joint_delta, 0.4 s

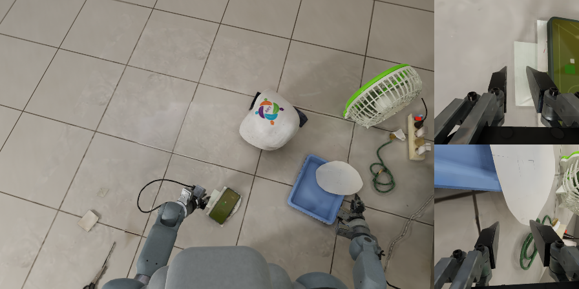R joints -81 51 25 58 -40 4 10, 365 -604 55, 77 -26 -58, 55 -18 82, 37. L joints 69 -79 -13 -79 2 34 24, 401 52 36, 40 -43 -81, -54 -82 17, 22. Camera 71 -8 1518, 37 1 -93, -3 -100 -2

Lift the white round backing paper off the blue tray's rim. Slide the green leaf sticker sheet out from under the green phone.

R592521469400480522507463 L488507535548453464457478
